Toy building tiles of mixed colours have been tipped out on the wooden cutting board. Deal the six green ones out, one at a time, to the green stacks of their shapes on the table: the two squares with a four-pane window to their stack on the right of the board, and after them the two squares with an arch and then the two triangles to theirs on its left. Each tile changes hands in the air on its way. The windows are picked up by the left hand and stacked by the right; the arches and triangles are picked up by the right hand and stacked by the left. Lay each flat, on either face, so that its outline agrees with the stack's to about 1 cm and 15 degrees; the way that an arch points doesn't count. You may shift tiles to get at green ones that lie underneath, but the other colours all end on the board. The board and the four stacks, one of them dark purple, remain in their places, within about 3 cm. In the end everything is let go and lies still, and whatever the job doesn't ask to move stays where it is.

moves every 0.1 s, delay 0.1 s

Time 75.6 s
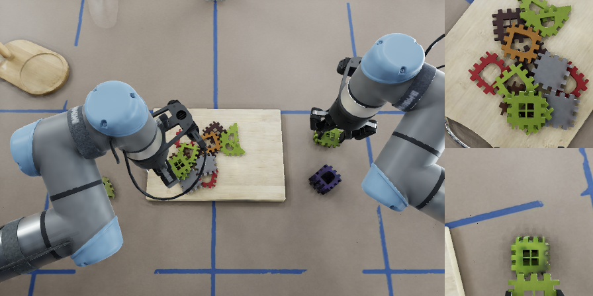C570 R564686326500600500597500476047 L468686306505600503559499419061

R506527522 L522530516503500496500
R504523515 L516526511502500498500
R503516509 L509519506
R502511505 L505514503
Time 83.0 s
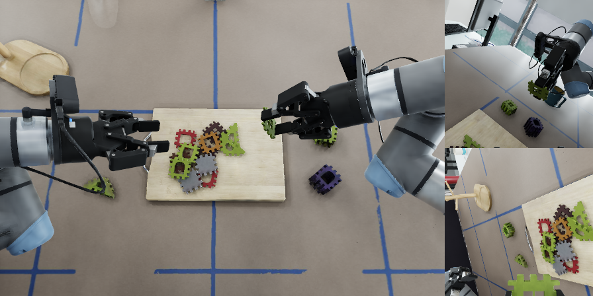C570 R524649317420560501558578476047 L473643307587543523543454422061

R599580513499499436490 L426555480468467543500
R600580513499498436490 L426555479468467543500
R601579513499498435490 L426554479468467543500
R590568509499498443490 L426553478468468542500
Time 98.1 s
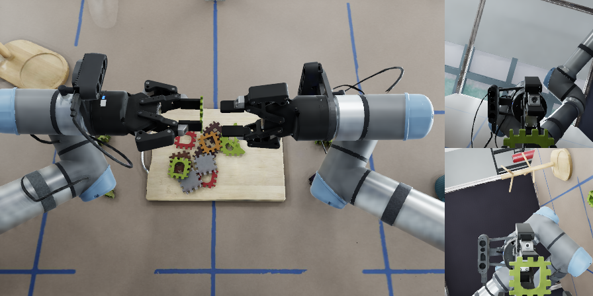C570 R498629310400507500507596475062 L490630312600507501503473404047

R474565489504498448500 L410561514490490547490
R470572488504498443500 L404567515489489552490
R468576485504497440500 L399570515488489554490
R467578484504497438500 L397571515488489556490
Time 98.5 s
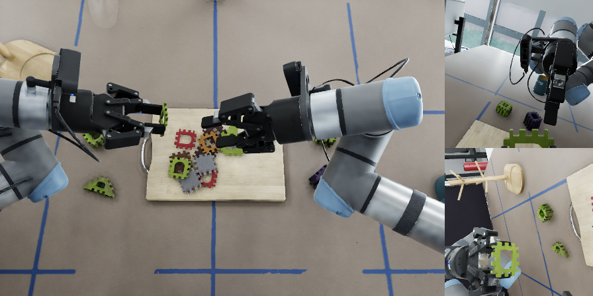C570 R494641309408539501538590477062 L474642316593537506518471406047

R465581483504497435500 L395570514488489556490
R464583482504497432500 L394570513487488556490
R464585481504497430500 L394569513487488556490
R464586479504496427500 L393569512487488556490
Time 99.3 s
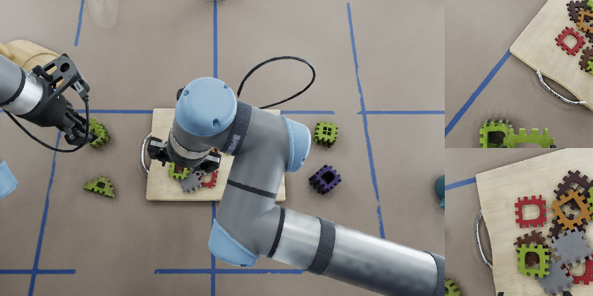C570 R476679304483599504597517482062 L424678324520598504558492419047

R493516490501497480500 L466519501496497518490
R496507494500498489500 L480511500498498511490
R498503496500499495500 L490506500499499506490
R498502497 L495503499
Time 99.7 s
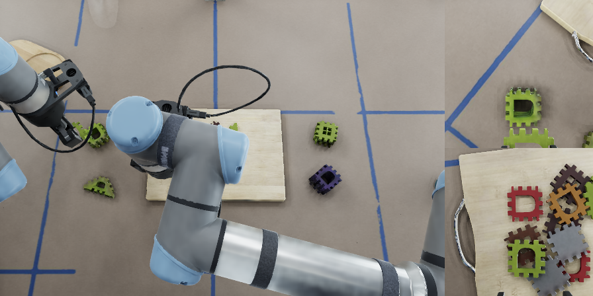C570 R474684301505600505599495484062 L414684325502600501562499421047

R499501498 L498501499
R499501498
hold
hold
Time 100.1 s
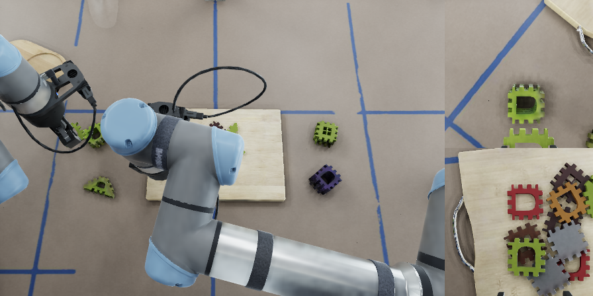C570 R474684301507600505599494485062 L413684325500600500562500421047

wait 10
R500499501500499500500 L501503502
R501499502500497500500 L504506504
R503500503499487499500 L512516511
R505500504498478499500 L521525517
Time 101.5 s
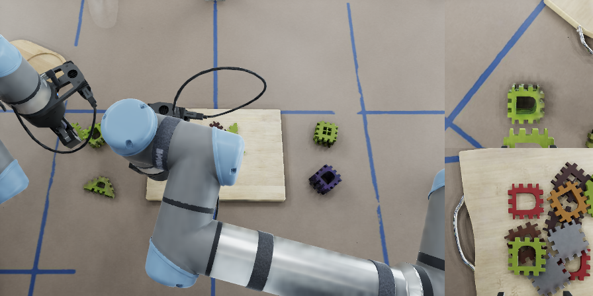C570 R474684301507600505599494486062 L413685325500600500562500421047

R507500506497465499500 L524530519
R509500507496454499500 L524532519
R511500508495447499500 L518528514
R512500509495442499500 L512523509
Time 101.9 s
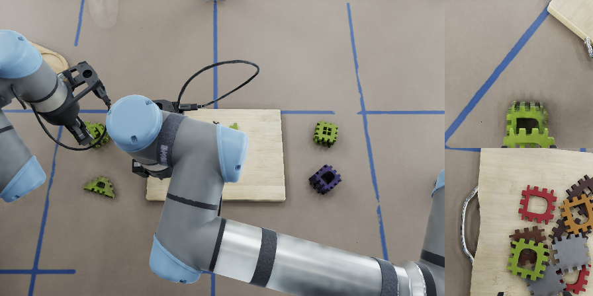C570 R476685302506600505599493511062 L418691329500600500562500421047

R513500510495440499500 L507517505
R513500510495438499500 L504512502
R513500510494438499500 L502507501
R513500510494438499500 L502504501
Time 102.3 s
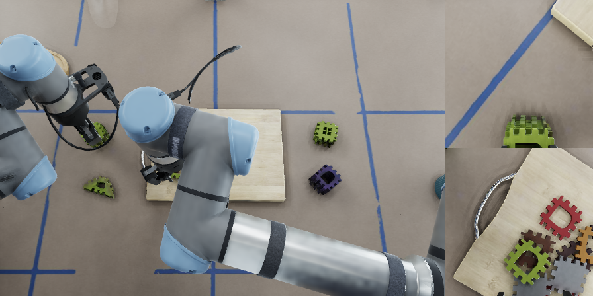C570 R479685304505600503582494557062 L420696331500600500562500421047

R512500510494440499500 L501502501
R512501509495442499500
R510501508496452499500
R509501506497462499500
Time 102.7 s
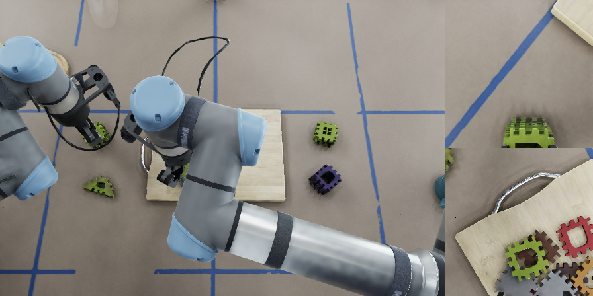C570 R481684306505600501549497587062 L420697331500600500562500421047

R506501504498474500500
R504501503499484500500
R502501501499491500500
R501500501499496500500
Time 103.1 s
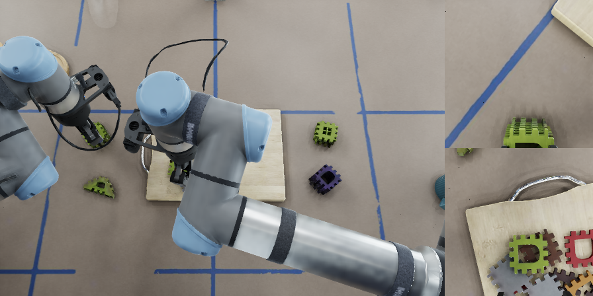C570 R483685308505600500521499598062 L420697331500600500562500421047

L500500500499500500515
L500500500499500500515
L500500500499500500515
L500500500500500500515
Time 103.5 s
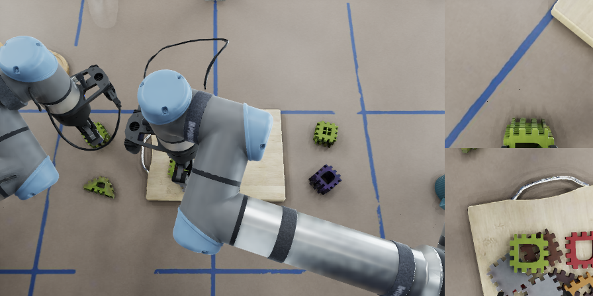C570 R484685308505600500517499598062 L421697331500600500562500421051

L499499500500500500507
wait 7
R497503500 L498489500
R494506501501500501500 L495478499
R482516502502500502500 L482464497
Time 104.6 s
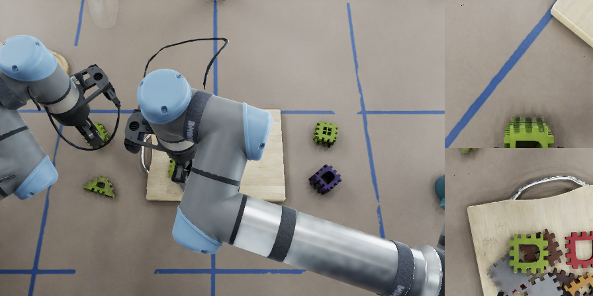C570 R483685308505600500518499598062 L420696331500600500562500421061

R471525503503499504500 L469453494
R466532504503499504500 L453443490
R464535504503499504500 L440436487
R472531503502500503500 L440439487
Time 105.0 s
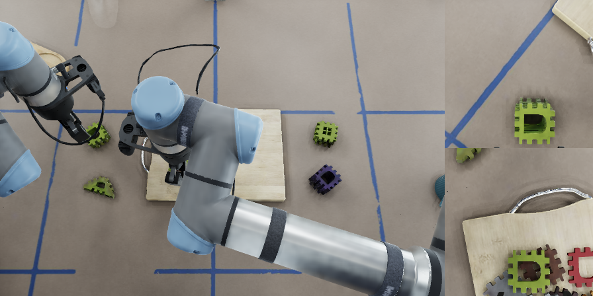C570 R478690309503600502517498598062 L414686330500600500562500421061

R481527502 L443444488
R489520501 L458459490
R494515500 L472472493
R497510499 L484484496
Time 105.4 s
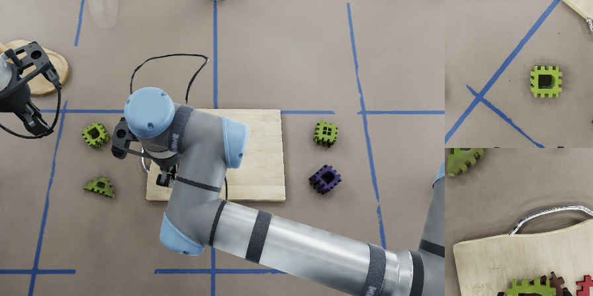C570 R473696310501600503518497598062 L400672327500600500562500421061

R498506499 L492491498
R499503499 L496496499
R499502499 L499498499
R499501499500499500472
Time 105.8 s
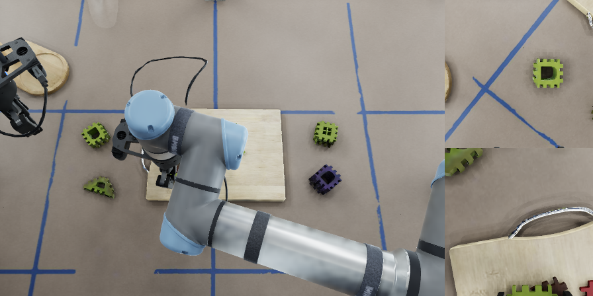C570 R472698310501600503518497598062 L397669326500600500562500421061

R499501499500499500472
R500500499500500500472
hold
R500500498499500500483
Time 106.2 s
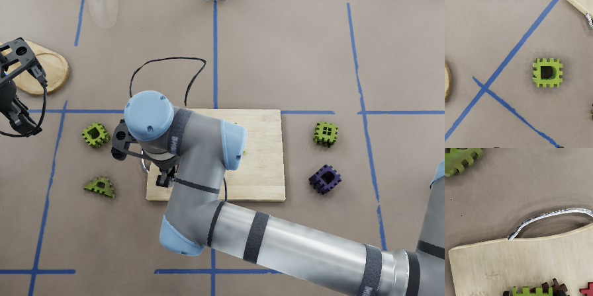C570 R472698310501600504517496598049 L397669326500600500562500421061

R501501498499500500488
R501501498499500500488
R501501499500500500488
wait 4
R502490499499501501490 L503499500501500498500
R503479499498502502490 L506498499501501497500
R507467499493507509490 L521491497504503489500
R511458501488512514490 L535484494507505483500
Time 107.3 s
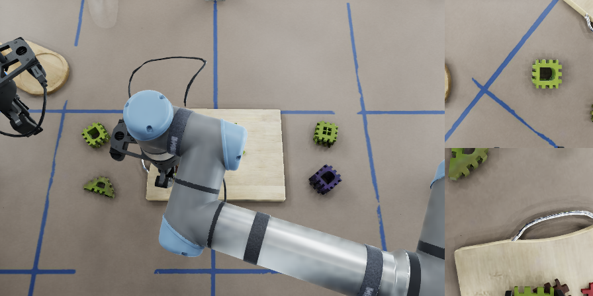C570 R471696310500600503518497598047 L398669326501600500561500421061

R516449503481519523490 L555475490510509472500
R520442503476525530490 L572467487513511465500
R523436504472529535490 L584461484515513459500
R525432504469531538490 L591457482517514455500
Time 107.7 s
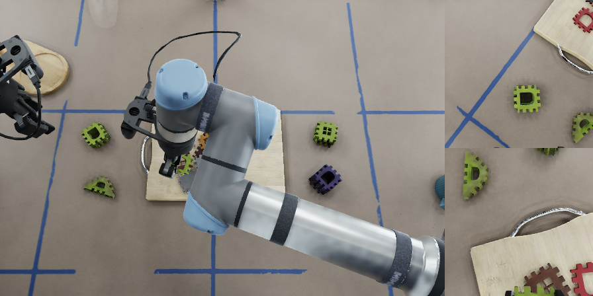C570 R474685310482598491530514594047 L410664325521597508556494417061

R527429504468532539490 L593455480517515453500
R528427504467532540490 L595454479518516452500
R530427504467532540490 L595453478517516452500
R532428504467532540490 L595452478518516452500
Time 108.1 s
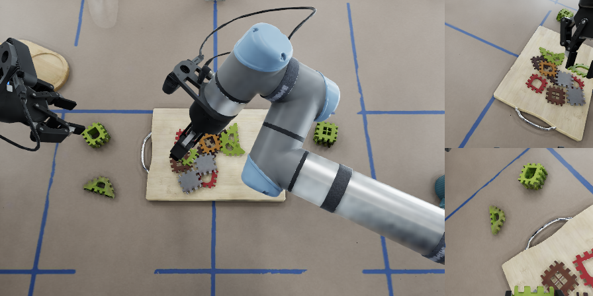C570 R477671311451585479543545579047 L429655322553584515544489411061

R533428504466532541490 L595452478518516451500
R534426504465533542490 L595451478518516451500
R535423505464534544490 L594451479517515451500
R536421506462536546490 L592452479517515452500
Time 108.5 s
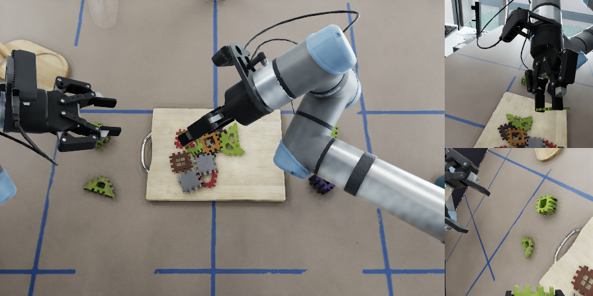C570 R482656312423560477541573554047 L453644317583554517527489404061

R536422506463535545490 L582457481515514457500
R535425506464533544490 L572462483513512462500
R528439503471525536490 L552472487509509472500
R522452503478519528490 L535481490506506481500
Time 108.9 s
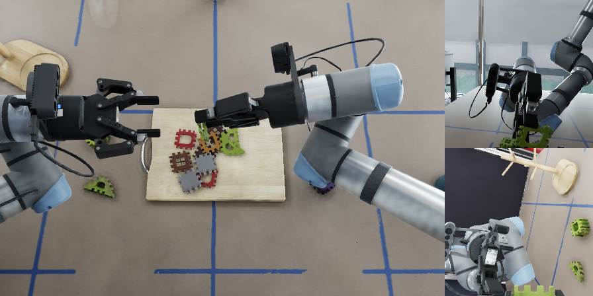C570 R490637314402520494518597517047 L476632313599513510510497401061

R516469502486512518490 L520489494504503489500
R510482501491507510490 L511494496502502494500
R506490501495504505490 L506497498501501497500
R504495500498502502490 L503499499
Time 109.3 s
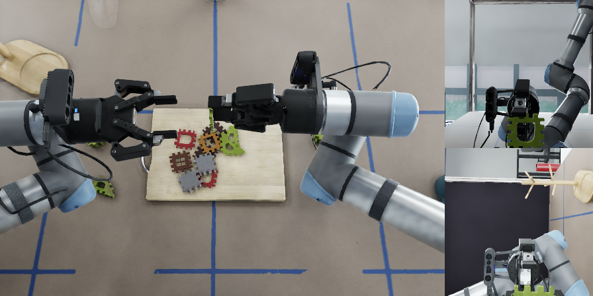C570 R494628315400501505501600502047 L483628311600501506506500400061

R502498500
hold
hold
hold
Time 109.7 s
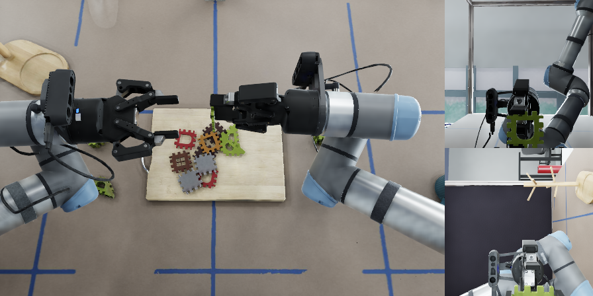C570 R495627315400500506500600500047 L483628311600500506506500400061

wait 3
L504499500
L508499501
L523498502500500499500
L535497503
L540497504
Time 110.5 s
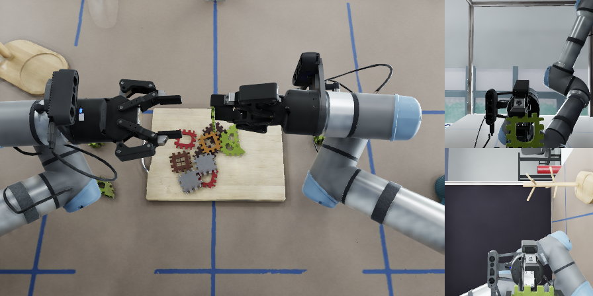C570 R495627315400500506500600500047 L485628311600499506506500400061

L541497504500500499500
L533498503
L525499502
L516500501
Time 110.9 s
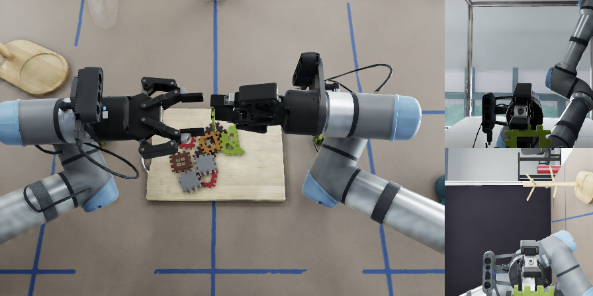C570 R495627315400500506500600500047 L494627311600498505505499400061

L509500501
L505500501500500500473
L502500501500500500473
L501500500500500500473
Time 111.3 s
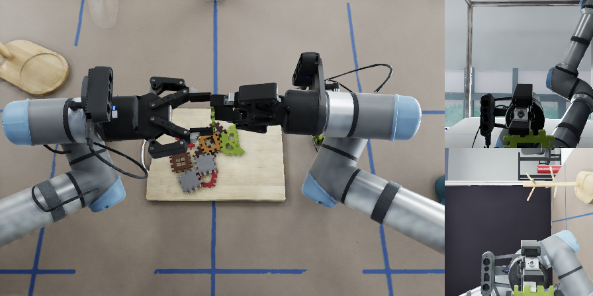C570 R495627315400500506500600500047 L497627312600498505505499400061

hold
L500500500500500500487
L500500500500500500487
L500500500500500500487
hold
R500500500500500500515
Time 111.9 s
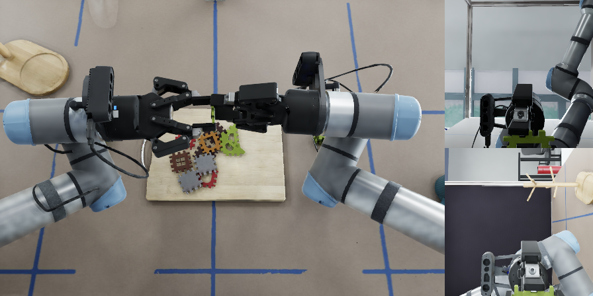C570 R495627315400500506500600500047 L498627312600498505505499400047

R500500500500500500515
R509502499499500499515 L488502500499499501490
R518503499499501498515 L477504500499499502490
R521514500495504491511 L460514502496497510490
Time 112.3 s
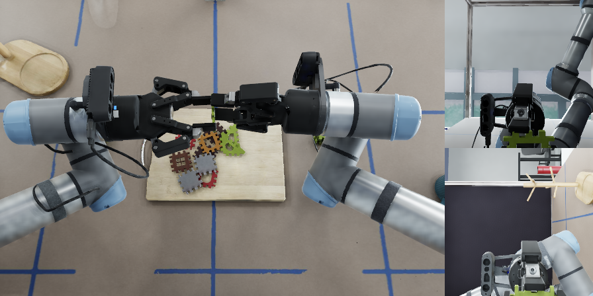C570 R495627315400500506500600500056 L497627312600498506506499400047

R521525502492507483500 L446523505493495517490
R515542503487511471500 L430538509489491529490
R510556505484514462500 L419550512485488539490
R506567505481517455500 L409560514483485546490
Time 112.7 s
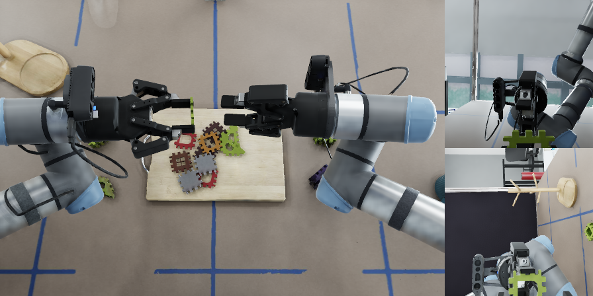C570 R500632315401513511512599494062 L486633313599512509510495401047

R504574504479519450500 L402566515481484551490
R504578504478520448525 L398568515480483553490
R505579503477520446525 L395569515479483554490
R506580503477520446525 L394569515479483555490
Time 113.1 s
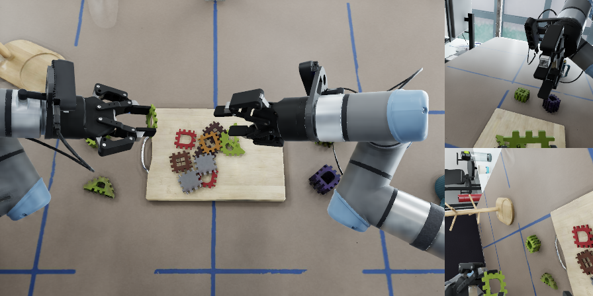C570 R500646317414547518543588477062 L468646317587547516524489404047

R507579502477520445525 L393569514478483555490
R506577502477520445514 L393568513478483555490
R506576501477521445500 L393567512478483555490
R506567500479519451500 L400561511480484551490
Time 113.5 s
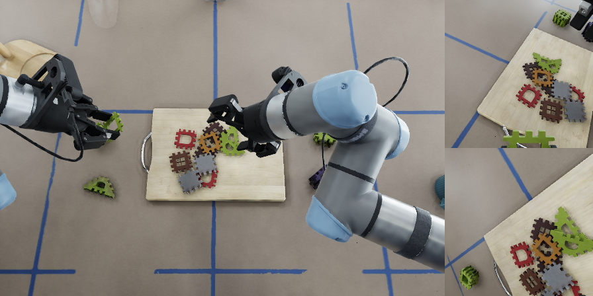C570 R500666319446582518569555453087 L444664321554583515543488411047

R506559500481517456500 L408555509482485547490
R504542499486512468500 L430540507487489535490
R503528498490508478500 L448528505490492526490
R502516498494505487500 L467517503494495516490
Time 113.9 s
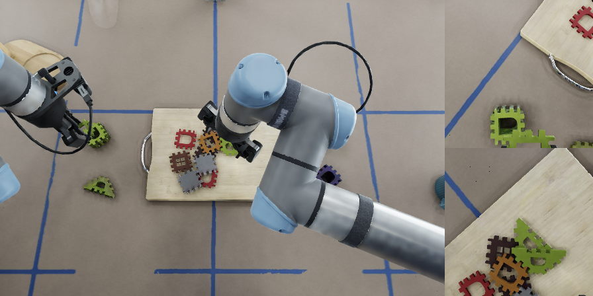C570 R501683320488599507575514435087 L420680324511599504559497419047

R501509498497503493500 L480509502496497509490
R500505498499501496500 L489504501498498505490
R500503499 L494501501
R500502499 L496500501
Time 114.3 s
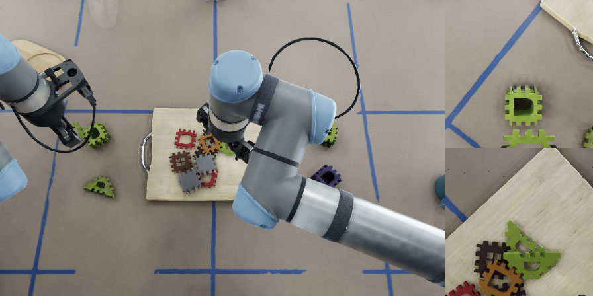C570 R502685320496600503574505432087 L414683325501600500561499421047

L498499501
L498499501
hold
hold
